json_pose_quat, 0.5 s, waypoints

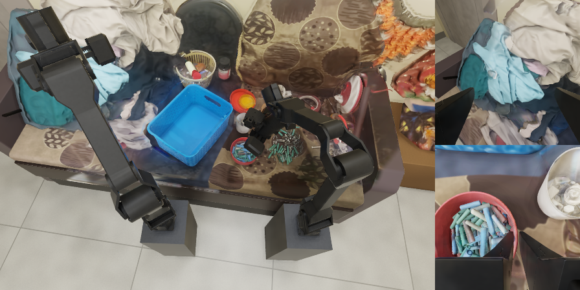R 291 -53 28, 9 43 -90, 90 -42 -11, 6. L 288 419 397, 72 48 -51, 55 -83 -1, 85. Camera -177 48 849, 47 2 -88, 4 -100 -1
{"right": {"position": [0.291, -0.053, 0.028], "rotation": [0.163, -0.828, -0.514, -0.155], "gripper": 0.006}, "left": {"position": [0.288, 0.419, 0.397], "rotation": [0.146, -0.833, -0.248, -0.474], "gripper": 0.085}}

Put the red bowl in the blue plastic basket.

{"right": {"position": [0.291, -0.053, 0.026], "rotation": [0.158, -0.832, -0.510, -0.153], "gripper": 0.000}, "left": {"position": [0.288, 0.418, 0.397], "rotation": [0.144, -0.832, -0.246, -0.475]}}
